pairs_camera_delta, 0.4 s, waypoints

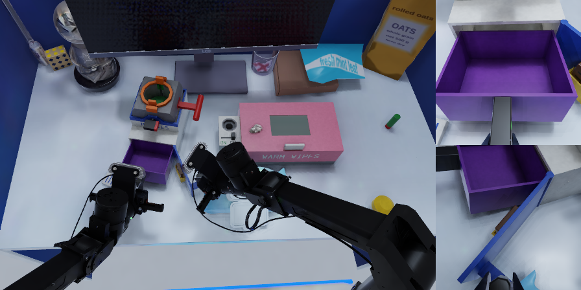R -45 79 828, -63 0 77, 51 -76 41, 17. L -198 99 828, 13 -44 89, 98 17 -6, 14. Camera 851, 2 -46 -89

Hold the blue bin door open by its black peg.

R: position x=+0 y=+0 z=+0 grip=-15 | L: position x=+0 y=-13 z=+3 rotation rx=+0.6 ry=-0.7 rz=-0.8 grip=-14
